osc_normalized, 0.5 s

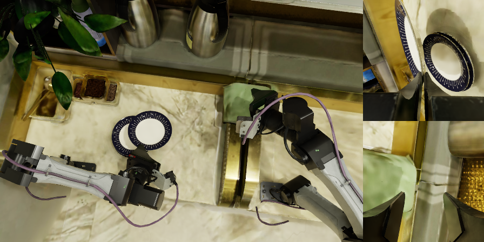R 255 -207 237, 51 68 -52, 63 11 77, 58. L 91 125 118, 76 -23 -61, -60 11 -79, 3. Camera -42 -21 1087, 24 3 -97, 11 -99 0

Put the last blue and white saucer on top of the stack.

[-0.071, 0.079, -0.013, -0.007, -0.112, 0.136, -0.33, -0.031, 0.157, -0.075, 0.018, 0.037, 0.046, 1.00]
